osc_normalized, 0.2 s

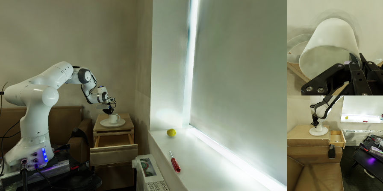R 746 350 83, 34 7 -94, -38 92 -7, 9. Camera -201 -843 520, 78 61 -14, 62 -79 2

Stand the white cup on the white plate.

[0.000, -0.004, 0.000, 0.000, 0.000, 0.000, 1.00]
